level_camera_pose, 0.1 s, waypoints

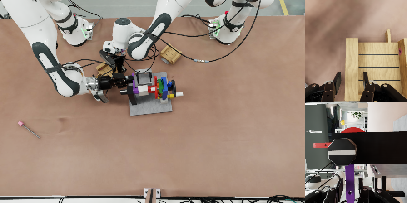R -126 764 405, 99 -2 11, 2 100 1, 32. L -248 901 525, -29 92 -25, -66 0 75, 45. Camera 932, -2 94 34, 100 2 0
R468691351599498511502600501032 L438725381471592475434500575045

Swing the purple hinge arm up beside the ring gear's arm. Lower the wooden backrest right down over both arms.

R468691352599498512501600501032 L438725381472592475433500574045
